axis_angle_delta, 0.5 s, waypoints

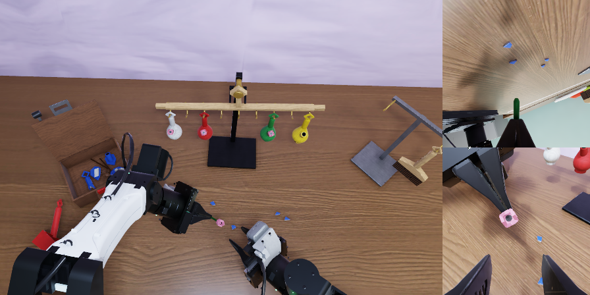R 227 7 143, 67 67 -31, 71 -71 -1, 36. L 283 82 114, -2 -73 -69, 86 -36 36, 3. Camera 66 59 849, 47 -1 -88, 1 -100 2

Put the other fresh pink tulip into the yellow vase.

right position: 0.1 0.6 0.7; rotation: 0.54 -0.54 0.64 1.5; gripper: 3.6
left gripper: 0.0
